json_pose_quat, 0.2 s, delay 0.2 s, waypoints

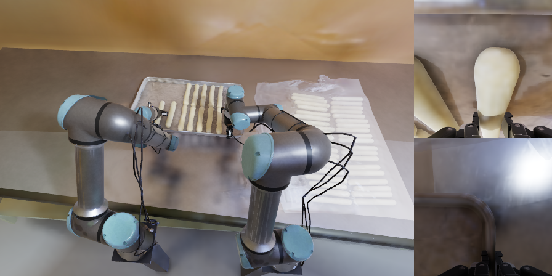R 540 -79 73, -5 0 -100, -100 4 5, 10. L 689 322 58, 69 -3 -72, 4 100 -1, 30. Camera -181 15 1080, 57 2 -82, 6 -100 2
{"right": {"position": [0.540, -0.079, 0.073], "rotation": [0.018, 0.694, -0.720, -0.018], "gripper": 0.010}, "left": {"position": [0.689, 0.322, 0.058], "rotation": [0.371, 0.016, 0.928, -0.010], "gripper": 0.030}}

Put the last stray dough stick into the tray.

{"right": {"position": [0.539, -0.080, 0.066], "rotation": [0.019, 0.694, -0.719, -0.021], "gripper": 0.000}, "left": {"position": [0.690, 0.323, 0.065], "rotation": [0.372, 0.015, 0.928, -0.009], "gripper": 0.047}}
